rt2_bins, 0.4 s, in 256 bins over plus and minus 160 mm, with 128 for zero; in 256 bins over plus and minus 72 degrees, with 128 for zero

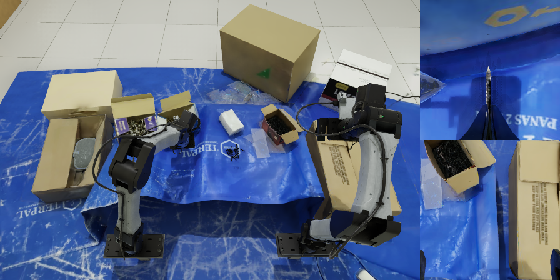R 282 -360 304, 48 -1 -88, -3 -100 -1, 98. L 421 153 20, 41 5 -91, 8 -100 -1, 3. Camera -185 32 988, 54 0 -84, 0 -100 -1

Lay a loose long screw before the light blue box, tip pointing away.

0 128 128 128 128 128 128 0 126 129 119 129 130 128 255
